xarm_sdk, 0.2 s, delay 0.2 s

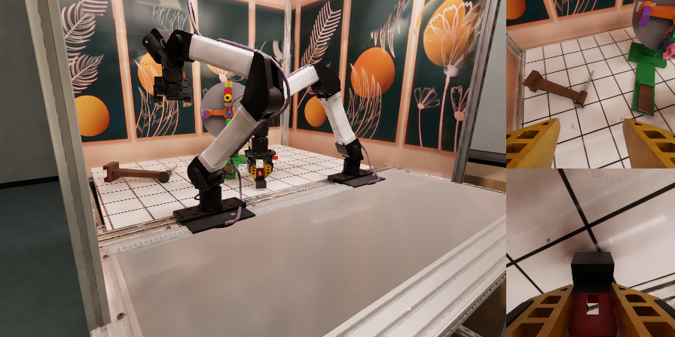R 100 68 47, 0 -1 -100, -41 -91 1, 29. L 226 318 296, 79 -22 -58, -28 -96 -2, 55. Camera -667 608 328, 80 -54 -26, -55 -83 0
right.set_servo_cartesian([100.4, 67.8, 46.7, 179.5, -0.1, -24.0])
right.set_gripper_position(265)
left.set_servo_cartesian([225.7, 317.6, 296.1, -178.0, -54.7, -18.2])
left.set_gripper_position(506)

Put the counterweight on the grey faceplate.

right.set_servo_cartesian([119.9, 59.0, 131.2, 186.3, 10.5, -26.5])
right.set_gripper_position(171)
left.set_servo_cartesian([226.1, 268.2, 300.6, -176.9, -66.6, -31.1])
left.set_gripper_position(589)
